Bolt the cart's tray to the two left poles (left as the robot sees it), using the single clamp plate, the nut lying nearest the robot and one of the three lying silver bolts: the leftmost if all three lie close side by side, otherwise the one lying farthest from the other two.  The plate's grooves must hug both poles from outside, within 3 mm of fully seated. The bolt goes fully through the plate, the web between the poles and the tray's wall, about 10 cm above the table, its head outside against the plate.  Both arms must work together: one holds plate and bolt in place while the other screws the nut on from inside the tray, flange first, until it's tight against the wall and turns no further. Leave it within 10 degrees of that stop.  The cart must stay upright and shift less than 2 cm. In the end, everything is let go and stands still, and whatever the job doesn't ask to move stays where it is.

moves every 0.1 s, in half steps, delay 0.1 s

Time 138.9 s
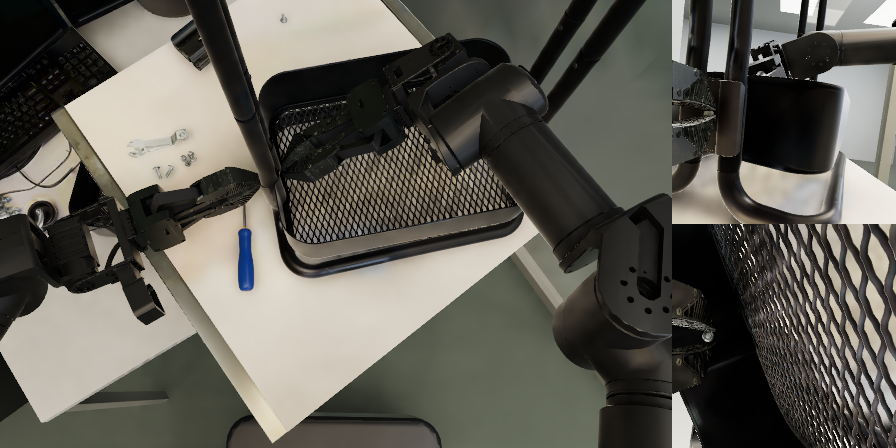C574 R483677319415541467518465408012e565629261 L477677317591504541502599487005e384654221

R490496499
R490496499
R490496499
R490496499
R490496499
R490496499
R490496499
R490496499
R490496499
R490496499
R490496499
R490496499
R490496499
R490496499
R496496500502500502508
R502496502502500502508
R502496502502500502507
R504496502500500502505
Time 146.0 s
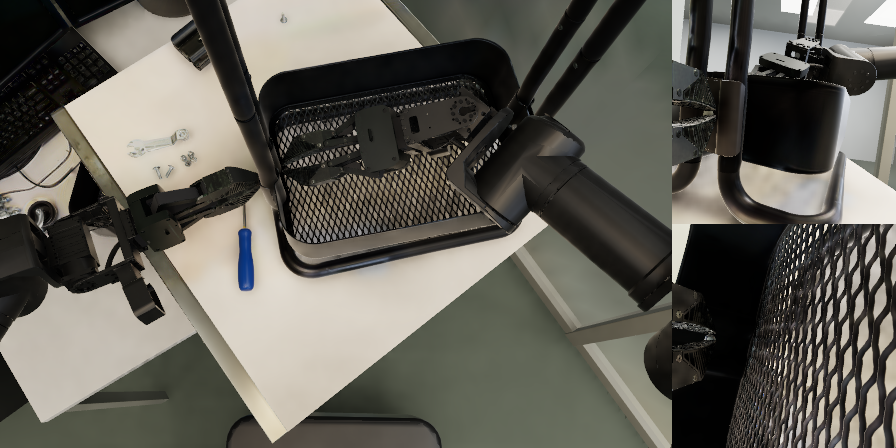C574 R483676319410542494518525405010e588632253 L477677317591504541502599487005e384654221

R504500496
hold
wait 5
R496500498
R494500498
R492500498
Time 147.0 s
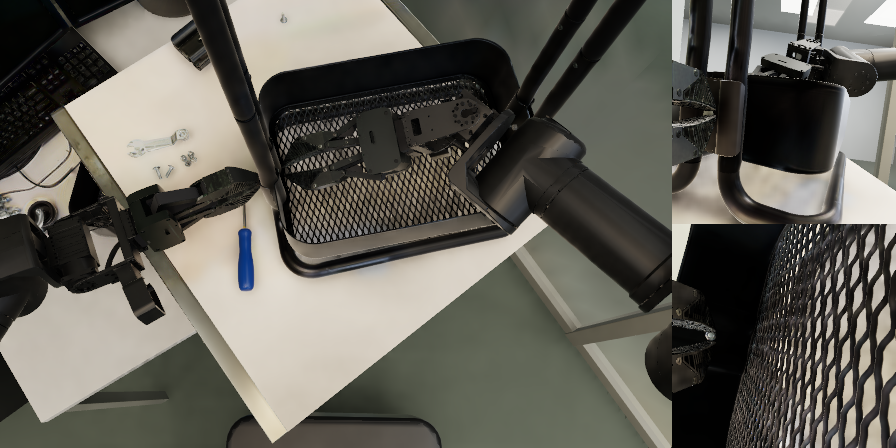C574 R483676318410542493519525405011e588632253 L477677317591504541502599487005e384654221

R490500499
R490500499
R490500499
R492498498
R492498498
R492500496
R492500496
R492498498
R492498498
R492500496
R492500496
R492498498
R492498498
R492500496
R490500499496498498500
R490500499492498498500
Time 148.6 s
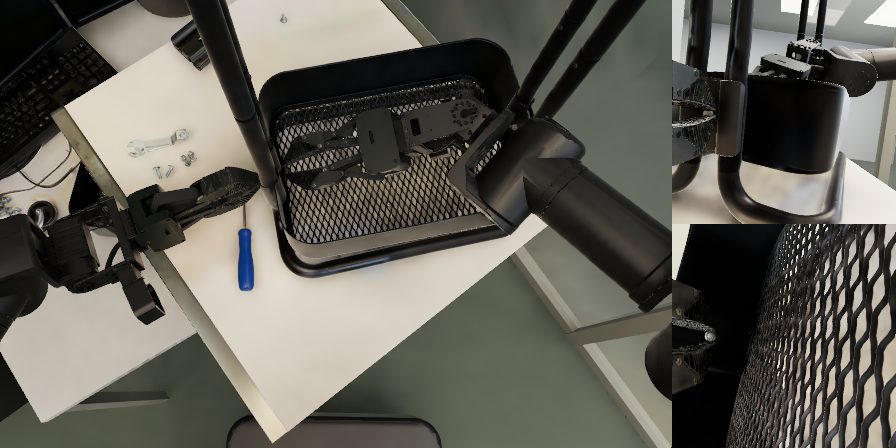C574 R483677319410542493519523405011e588632253 L477677317591504541502599487005e384654221

R490498499490498499500
R490498499490500499500
R490498499
R490498499
R490498499
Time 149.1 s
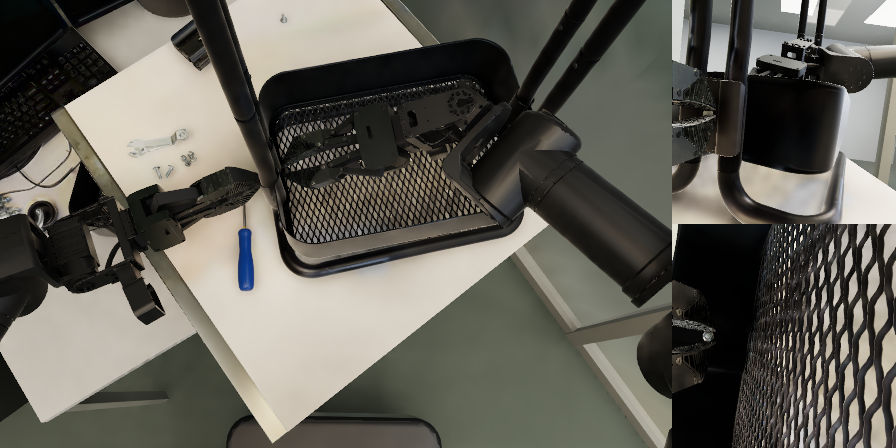C574 R483677319410543490519517403011e586631254 L477677317591504541502599487005e384654221

R490498499
R490498499
R490498499
R490498499
R490498499
R490498499
R490498499
R490498499
R490498499
R490498499
R490498499
R488496499
R488496499500500500495
R488498499500498502495
R490496497502498502495
R490496497502500502495
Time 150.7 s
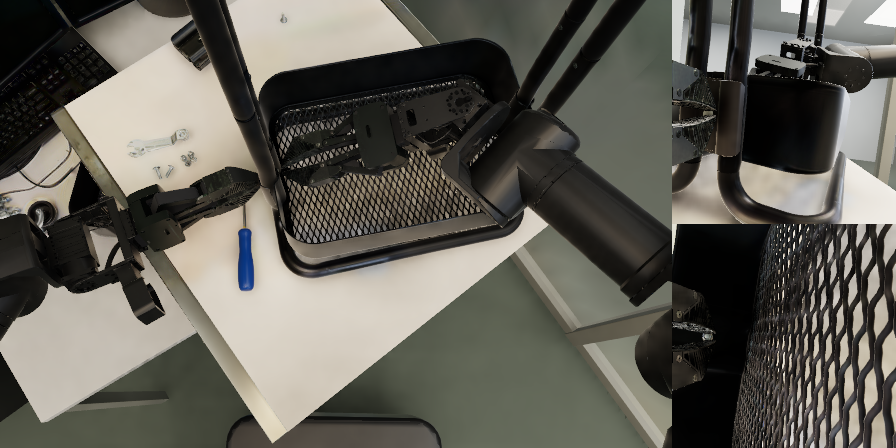C574 R483677319410543490519517403007e586631255 L477677317591504541502599487005e384654221

R490496497500500500495
R490496497500498500495
R490496497500498502504
R490496497
R490496497
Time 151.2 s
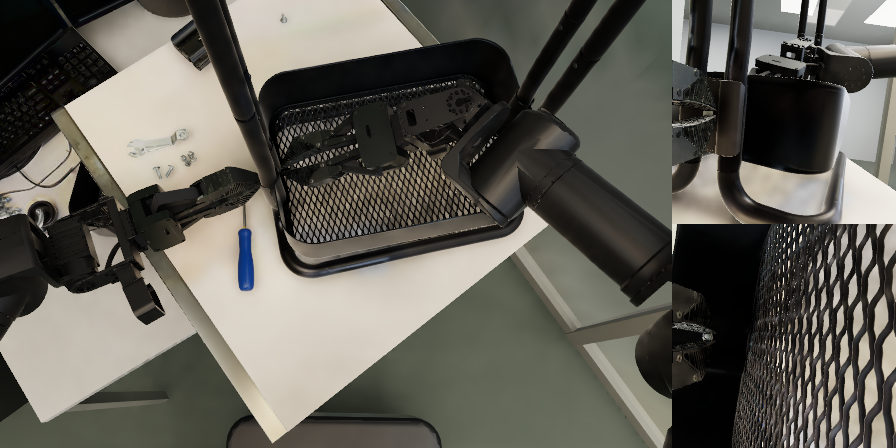C574 R483677319410543490519517403007e585631255 L477677317591504541502599487005e384654221

R490496497
R490496497
R490496497
R490496497
R490496497
R490496497
R490496497
R490496497
R490496497
R490496497
R490496497486498499500
R490496497472498496500
R488496497465498492500
R488494499465498492500
R488494499466498494500
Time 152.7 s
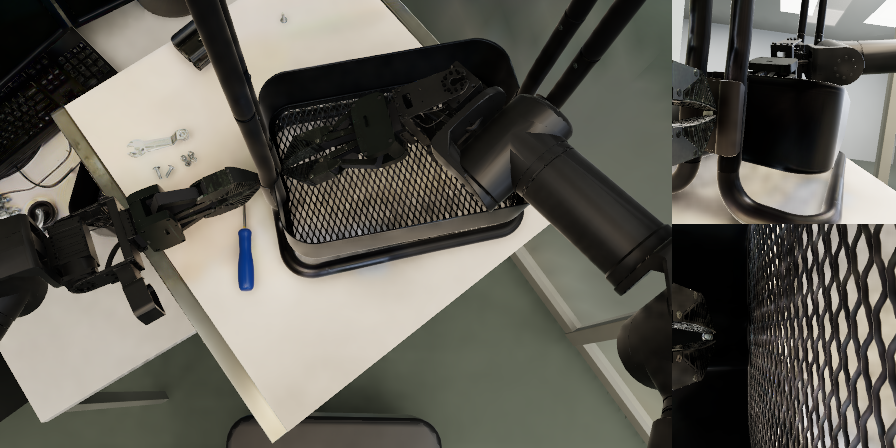C574 R483677319412544480519493402007e578630258 L477677317591504541502599487005e384654221

R488496499468500494500
R488496499468500494500
R488496499466498494500
R486496499480498497500
R486496499
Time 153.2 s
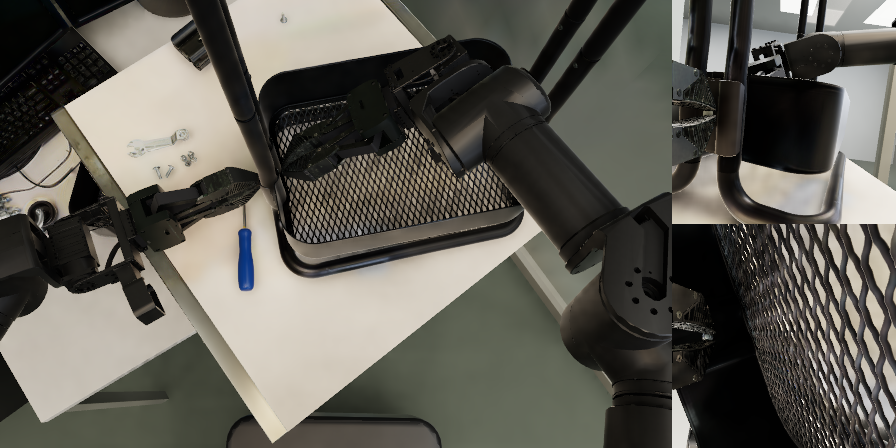C574 R483677319415541468518466408007e566629261 L477677316591504541502599487005e384654221

R488496499
R488496499
R488496497
R488496497
R488496497
R488496499
R488496499
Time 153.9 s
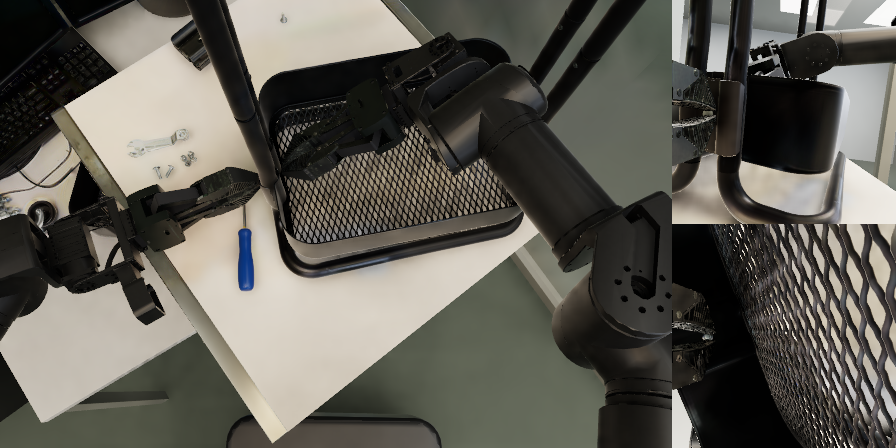C574 R483677319415541468518466408007e565628261 L477677316591504541502599487005e384654221

R488496497
R488496497
R488496497
R488496499
R488496499
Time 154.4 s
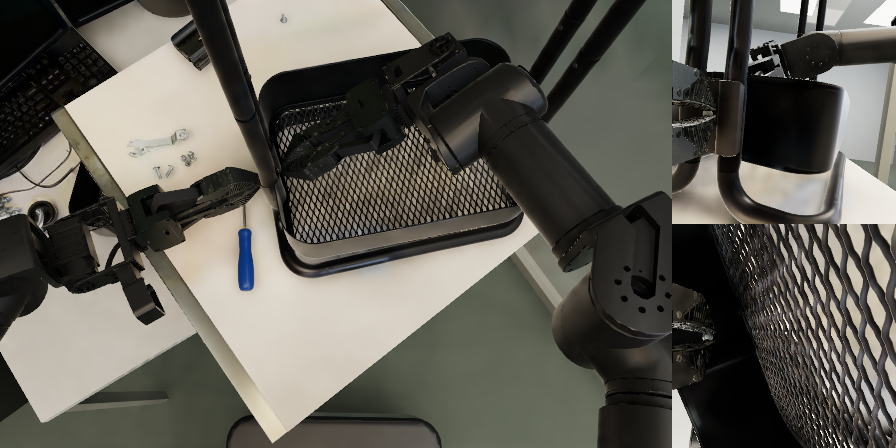C574 R483677319415541468518466408007e563628262 L477677316591504541502599487005e384654221

R488496497492500498500
R488496497486500497500
R488496499484498497500
R488496499484498499500
R486498499490500499500
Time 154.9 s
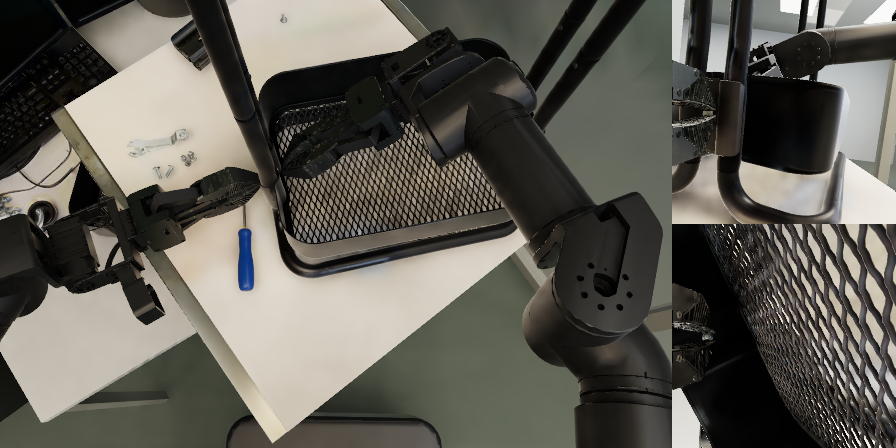C574 R483677319416539463517455412007e556628262 L477677317591504541502599487005e384654221

R488498499
R488496497
R488496497
R488498497
R488498497
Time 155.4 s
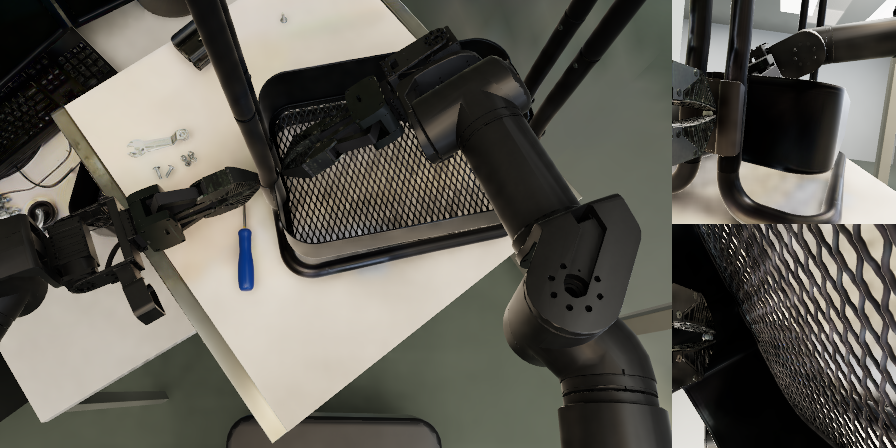C574 R483677319416539463516454413007e552628262 L477677317591504541502599487005e384654221

R488496497
R488496499
R488496499
R488496497
R488496497
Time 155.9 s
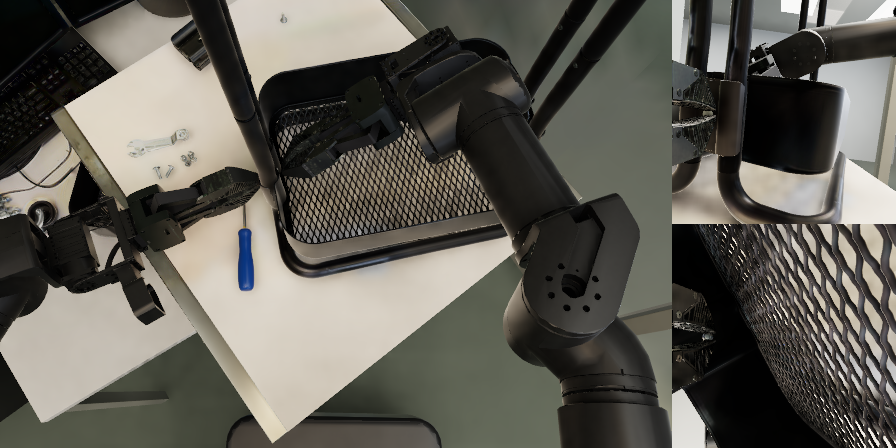C574 R483677319416539463516453413007e552628262 L477677317591504541502599487005e384654221

R488496497
R488496497
R488496497500498502514
R488496497500498502505
R488496497
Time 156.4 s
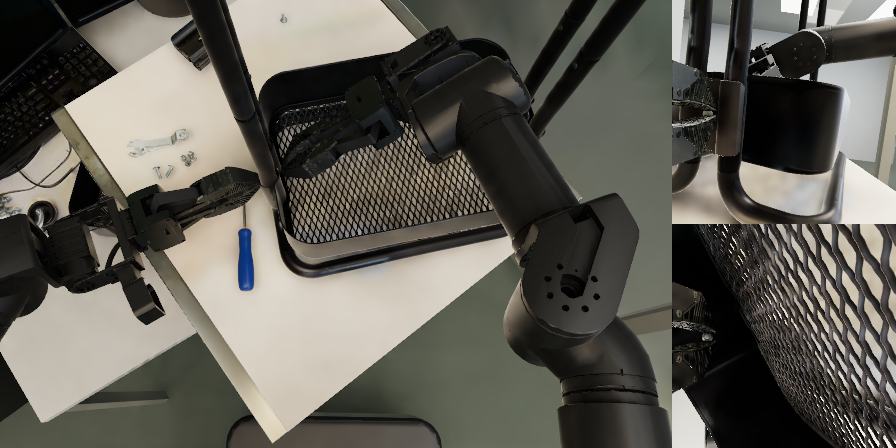C574 R483677319416539463517453413012e552628262 L477677317591504541502599487005e384654221

R488496499
R488496499
R488498499
R488496499
R488496499
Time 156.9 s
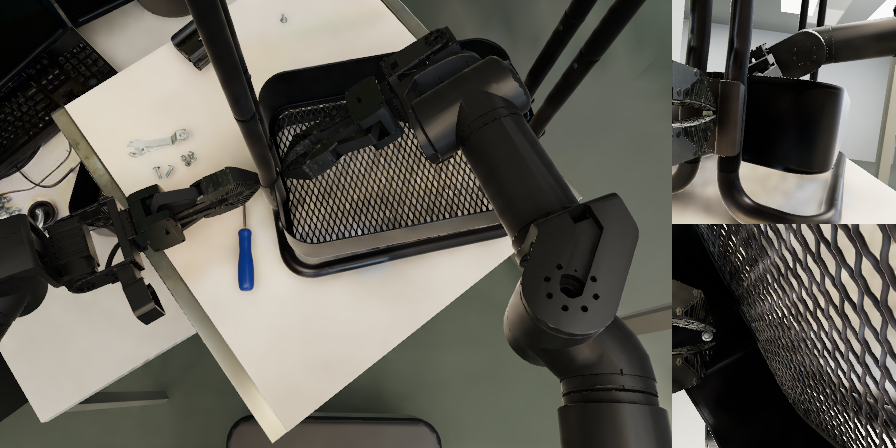C574 R483677319416539463517453413011e552628262 L477677317591504541502599487005e384654221

R488496499
R488496499
R488496499
R488496499
R488496499
R488496499
R488496499
R488496499
R488496499
R488496499
R488496499
R494498500
R500498502
R502498502
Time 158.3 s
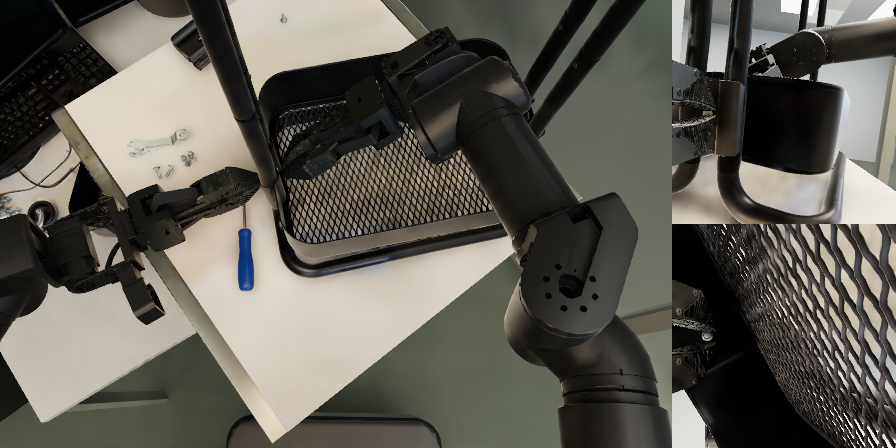C574 R483677319416539463517453413011e552628262 L477677317591504541502599487005e384654221

R506498502
R508498504
R506498504
R504500504516500501500
R500498502532500506500
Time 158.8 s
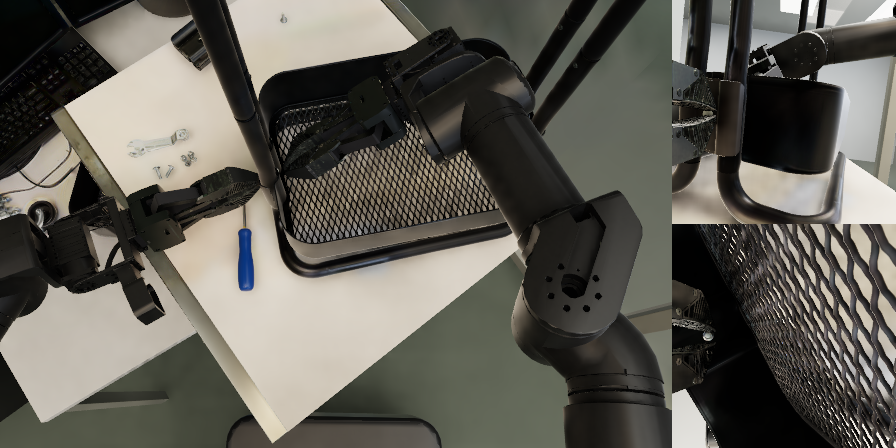C574 R483677319415540465517458411011e557627262 L477677317591504541502599487005e384654221

R508492498539498508500
R508492498539498508500
R506496498537500508500
R506500498537500508500
R506500498537500508500
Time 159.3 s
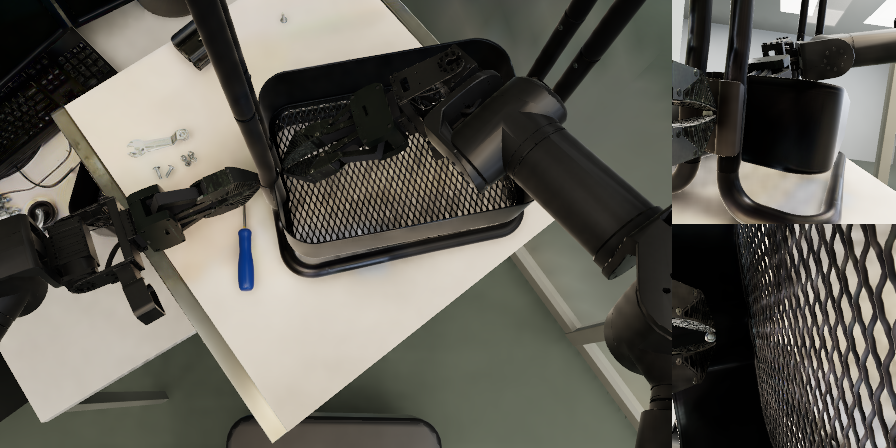C574 R483676319413544479520492402011e577626259 L477677317591504541502599487005e384654221

R504500498537500508500
R504502498537500508500
R504504498537500508500
R504506496520500503500
R504506496
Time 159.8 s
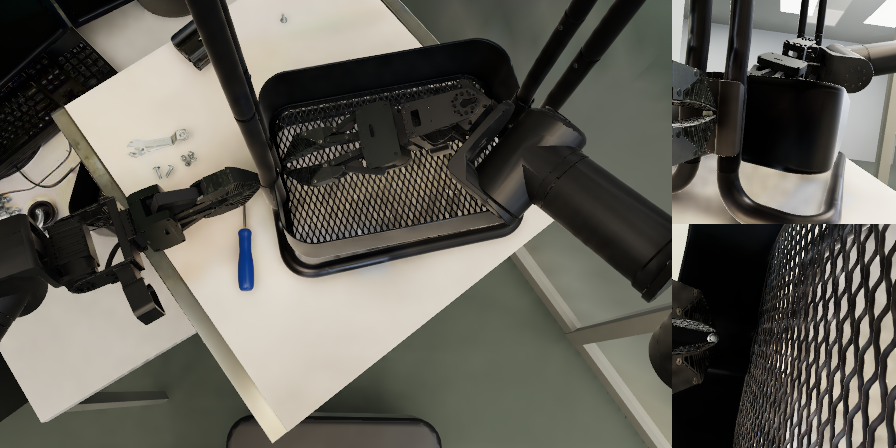C574 R484676319410542491519522404011e587627255 L477677317591504541502599487005e384654221

hold
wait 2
R498502502
R494504502
R492502502
R492500500
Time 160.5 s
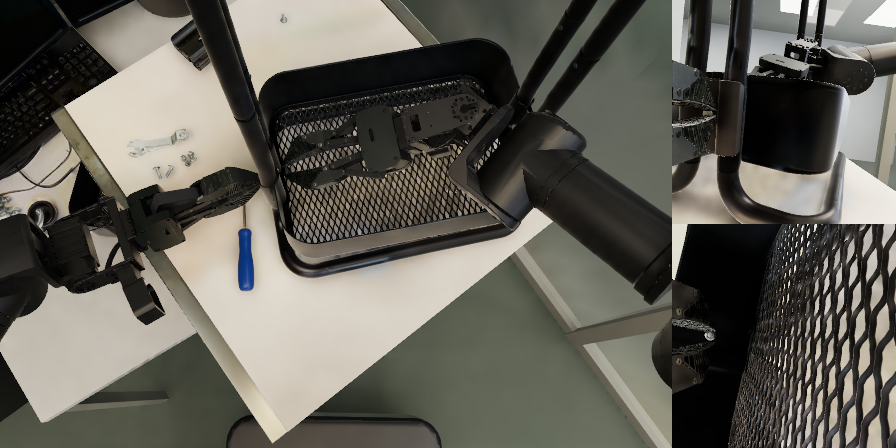C574 R483676319410543492520522405011e587627255 L477677317591504541502599487005e384654221

R490500499
R488500497
R490498497
R490498499
R490498499
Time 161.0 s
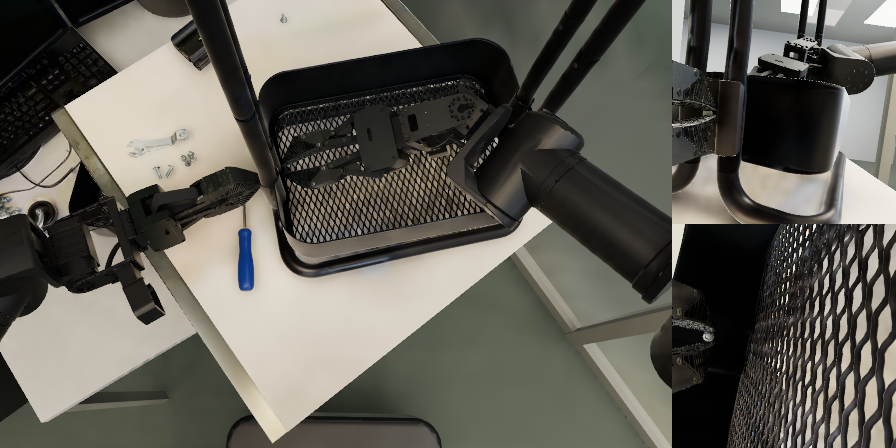C574 R483677319410543492519522404011e587627255 L477677317591504541502599487005e384654221

R490498497
R492498496
R492498498
R490498499
R490498497
R492498496
R492498498
R492498496
R492498496
R492498498
R490496497
R488496497
R488498497500500502495
R490498497500500502495
R490496497500500502495
R490496495500498502495
R490496495500498502495
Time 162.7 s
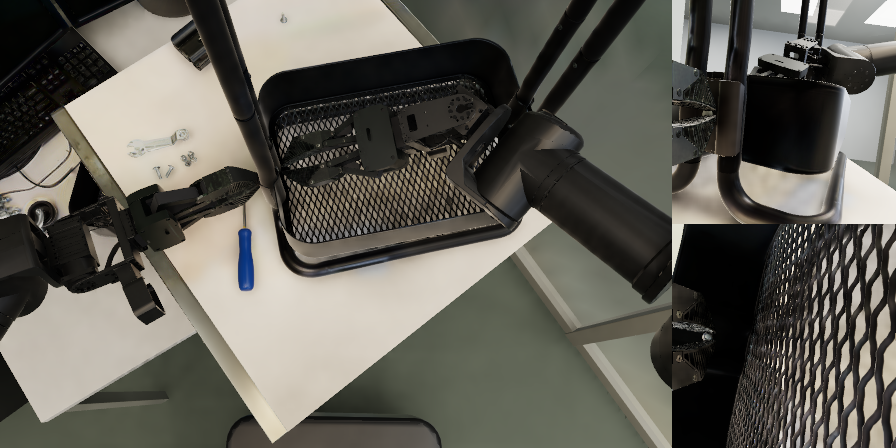C574 R483677320410543493518522404007e587627255 L477677317591504541502599487005e384654221

R490496495500498502495
R488496493
R488496493
R490496493
R490496493500498502504
R490496493
R488496493
R488496493
R490496493
R490496493
R490496493
R490496493
R488496493
R488496493
R490496493
R490496493
R490496493
R490496493
R490496493484498499500
R492496492470498496500
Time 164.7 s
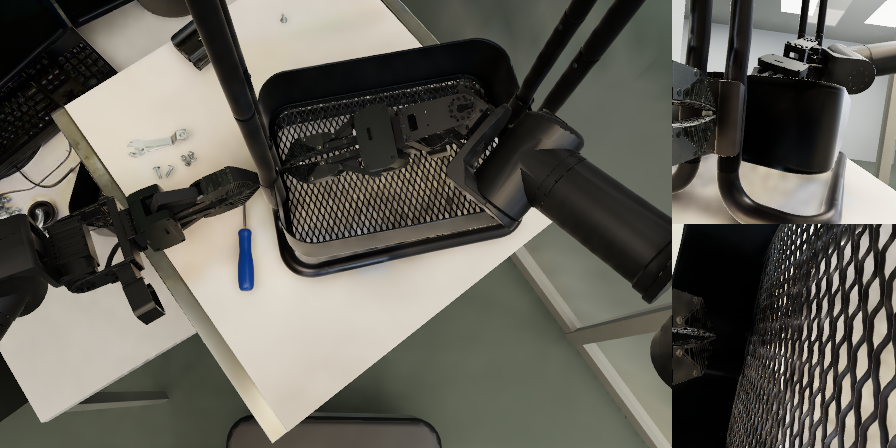C574 R483677320410543491518518403000e585627256 L477677317591504541502599487005e384654221

R490496493464498494500
R490494495464498494500
R490494497464498494500
R488494499464498494500
R492494500480498497514
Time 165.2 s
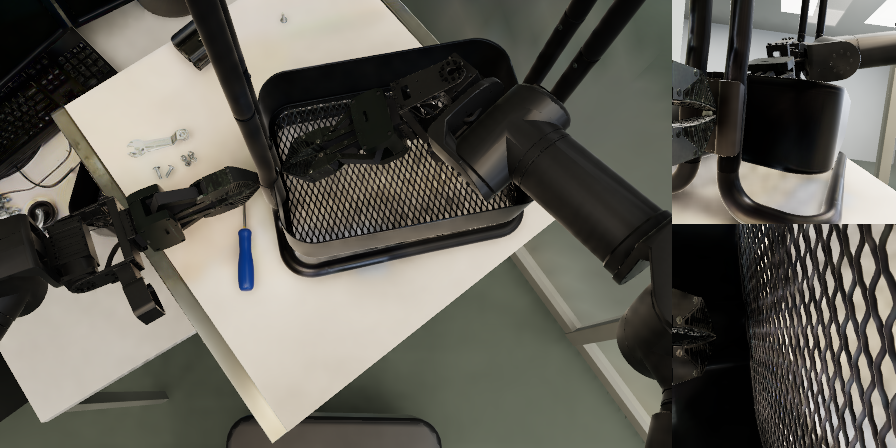C574 R483677319413544476518483403000e577626259 L477677317591504541502599487005e384654221

R496496502494498500511
R496496500500500502509
R496496498
R496496498
R498496498
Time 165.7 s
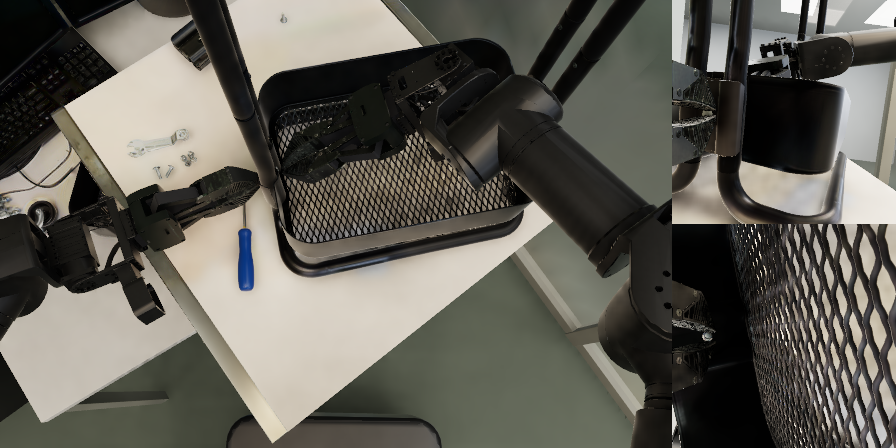C574 R483677319414544475518481404010e574626260 L477677317591504541502599487005e384654221

R498496498
R496496498
R498498500
R498498500
R498498500
R498498500
hold
R498498500
R496498502
R492498500
R490498499
R490498499
R490498499
R490500497
R490500497
R490498499
R490498499
R490498499
R490500497
R490500497
R490498499
R490498499
R490498497
R492498496
R492500496
R490500497
R490498497
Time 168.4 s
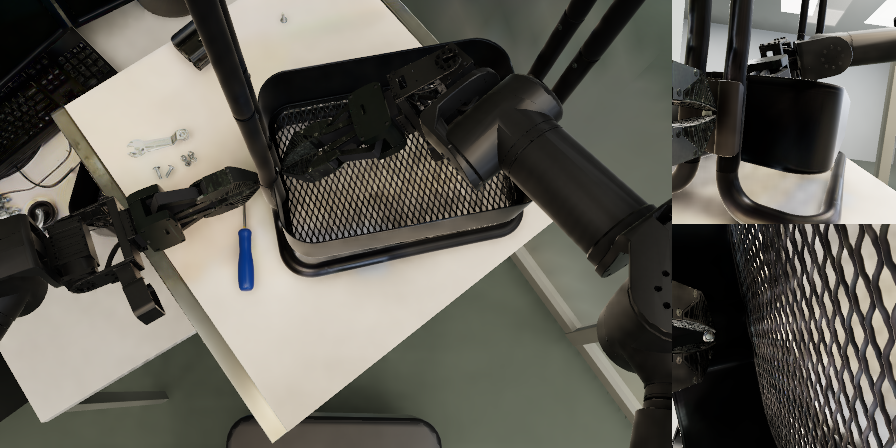C574 R483677319413543475518481404010e573626260 L477677317591504541502599487005e384654221

R490498497500498500495
R490498497500498500495
R490498497500498500495
R490498495500498502495
R490500495
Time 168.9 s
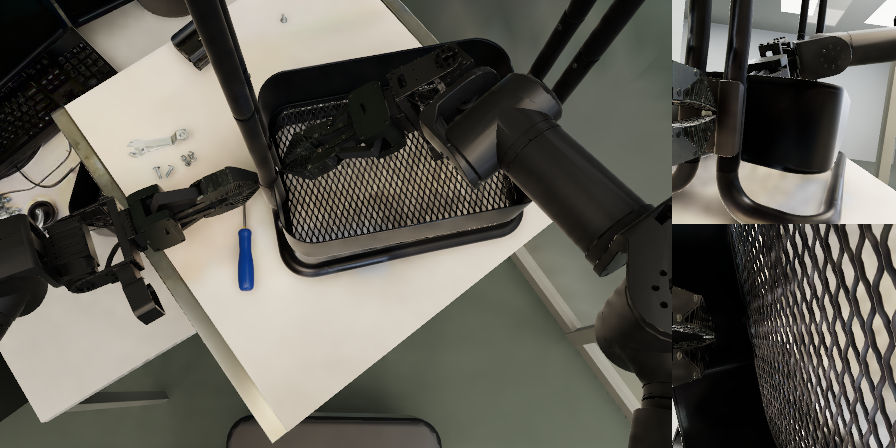C574 R483677320414544475518481404000e573626260 L477677317591504541502599487005e384654221

R490498495
R490498495
R490498495
R490498495500498500504
R490498495
R490498495
R490500495
R490500495
R490498495
R490498495
R490498495
R490500495
R490500495
R490498495
R490498495
R490498495
R492500494500498500514
R494500496500498500511
R496500496500498500509
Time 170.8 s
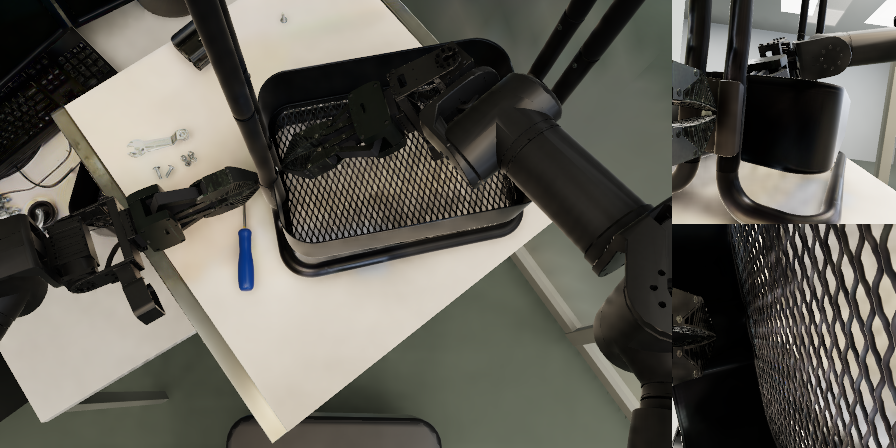C574 R483677320414543475519481404007e573626260 L477677317591504541502599487005e384654221

R496500496
R498500498
R500500498
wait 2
R500500500512500503500 L498500502
R500500500522500505500 L498500504
R500500500514500503500 L498500504
